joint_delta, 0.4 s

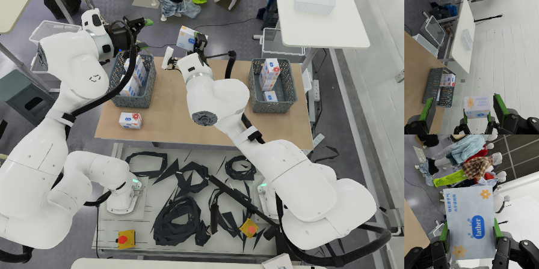R joints -5 -42 48 -127 -51 157 14, 396 26 513, 98 14 -13, 17 -31 93, 55. L joints -11 -53 -10 -140 -49 146 -35, 401 184 540, 71 -60 -37, 16 -37 91, 81. Camera -221 -24 1069, 42 2 -91, 4 -100 0

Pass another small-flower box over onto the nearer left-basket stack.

R471507520534470522494460 L513507394499444621430501
